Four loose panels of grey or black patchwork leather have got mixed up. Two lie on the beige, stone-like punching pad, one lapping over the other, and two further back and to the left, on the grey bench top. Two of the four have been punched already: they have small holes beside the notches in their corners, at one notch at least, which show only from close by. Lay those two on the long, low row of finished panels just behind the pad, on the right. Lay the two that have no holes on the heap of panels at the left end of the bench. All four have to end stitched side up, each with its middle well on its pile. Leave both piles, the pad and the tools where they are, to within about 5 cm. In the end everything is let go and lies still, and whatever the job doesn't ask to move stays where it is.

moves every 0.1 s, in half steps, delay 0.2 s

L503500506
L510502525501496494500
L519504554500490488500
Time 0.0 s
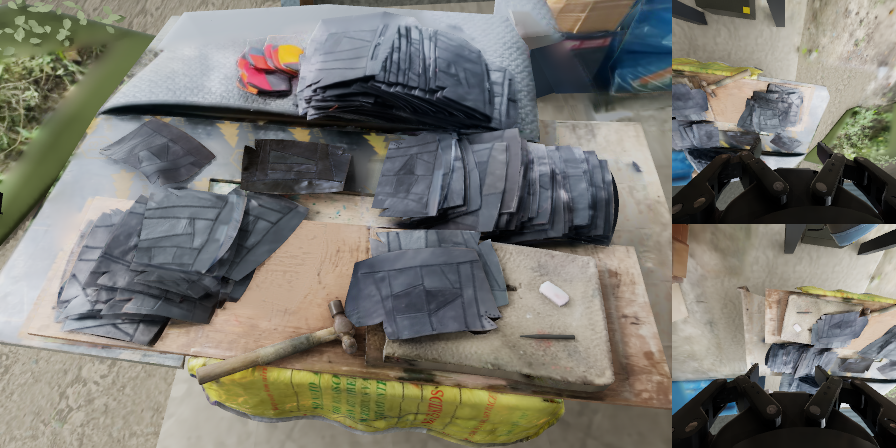C552 R615617341499588547400499501087 L394614340501587549400500501088

L528508585501484482500
L532514610500480476500
L534524634502478471500
L529538653501474465500
L523552670500472464500
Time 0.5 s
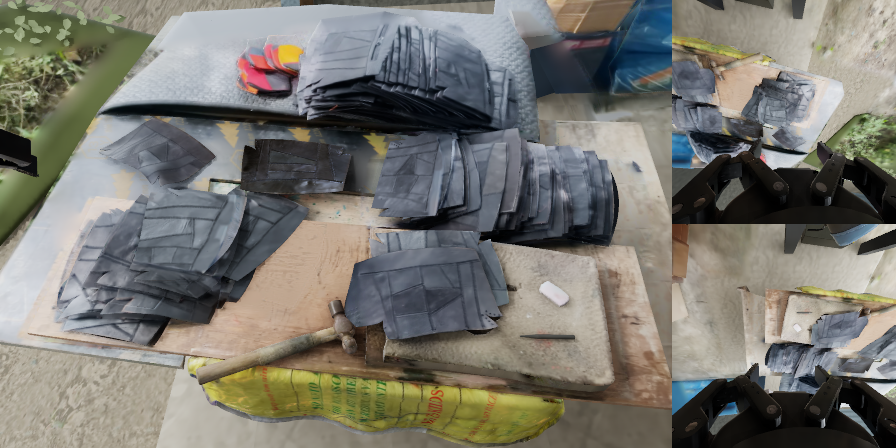C552 R615617341499588547400499501087 L399616357507587550401513491088

L511570681500470462500
L499588686500470460500
L485608683501470457500
L471624675501470457500
L459640661499470458500
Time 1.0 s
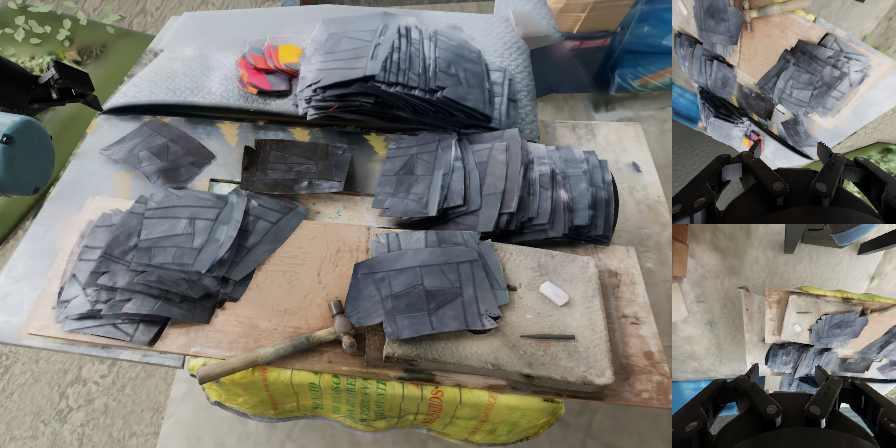C552 R615617341499588547400499501087 L402634401522581554417545468088

L448650642500472460500
L440658621500474460500
L437658599500478464500
L437654577501480465500
L440642554499482470500
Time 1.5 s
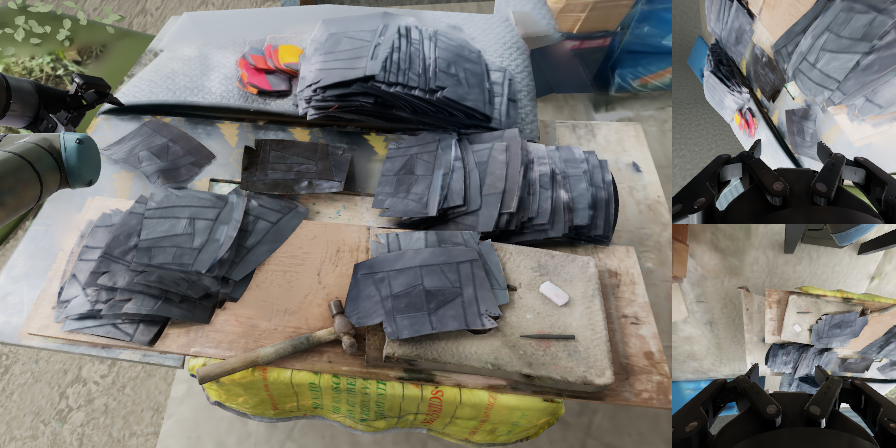C552 R615617341499588547400499501087 L391668433535571561444568452088

L445628535500484474500
L455606521499488478500
L465582512499492484500
L479550505500496490500
L490522502
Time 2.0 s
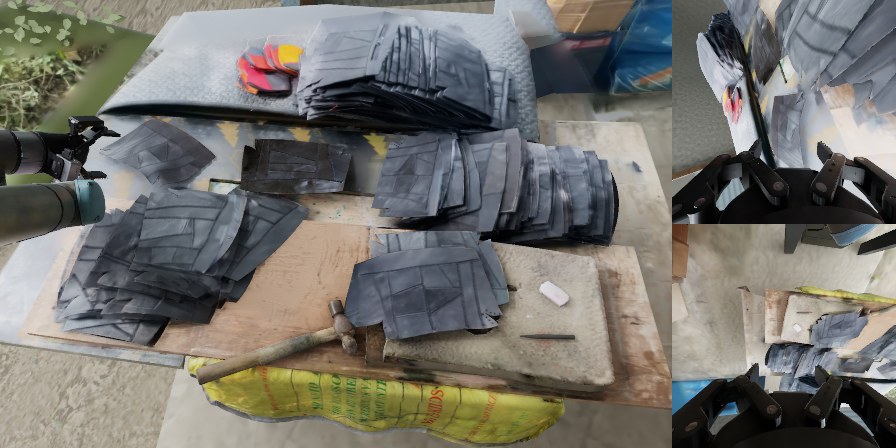C552 R615617341499588547400499501087 L380693441541564565463576447088

L498506500
hold
hold
hold
L503508508500500500460
L508516515500500500460
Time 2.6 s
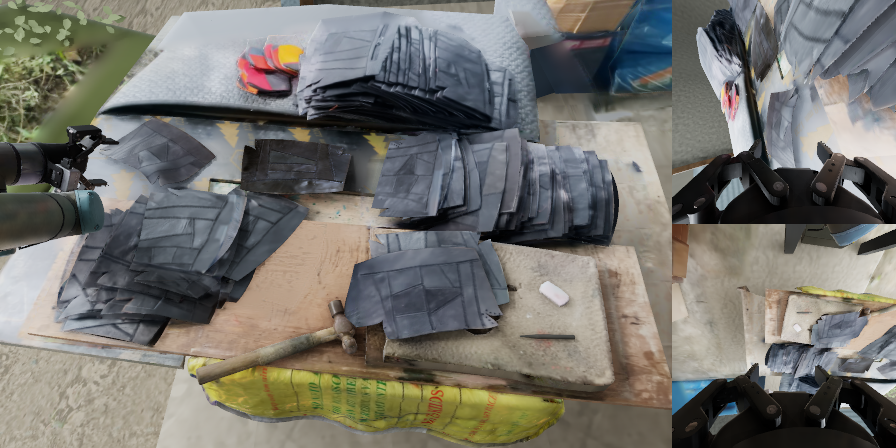C552 R615617341499588547400499501087 L378698442542563565466578447088

L512522522500500500460
L511520518500500500467
L511520518500500500482
L511520518500502500493
L514522522
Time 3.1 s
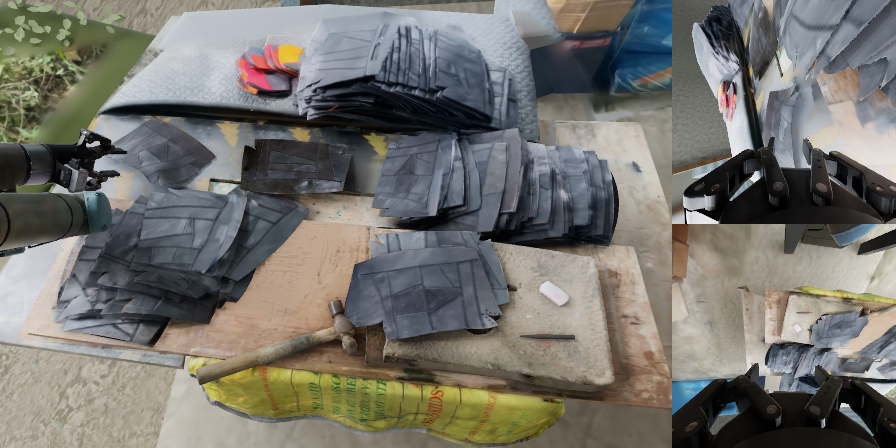C552 R615617341499588547400499501087 L380702445542563565466578447041

L509516517
L513516516
L511516518
L510514515
L510514515
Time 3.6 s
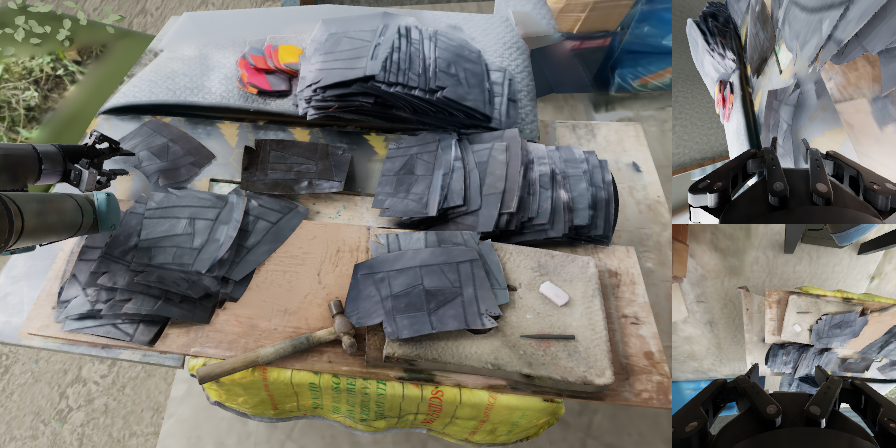C552 R615617341499588547400499501087 L382706450543563565466578447040

L513516516
L510514513
L503506506500500500460
L500500500500500500460
L500500500498500500460
